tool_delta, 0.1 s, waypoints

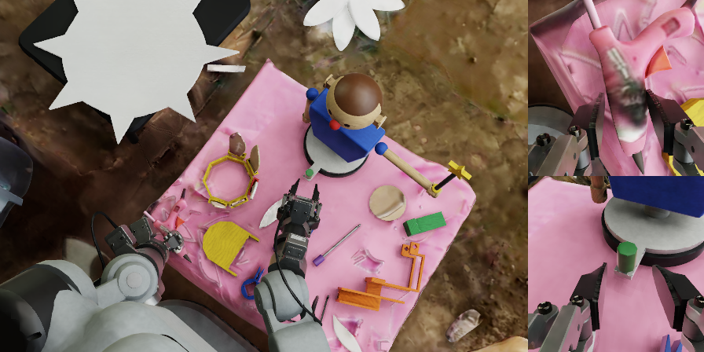R 97 1214 303, 23 51 83, 96 0 -27, 41. L -207 1239 182, 10 93 35, 83 -27 48, 33. Camera 1275, 0 97 26, 100 0 0

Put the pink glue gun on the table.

R500500500500500502499 L492499499500500500467
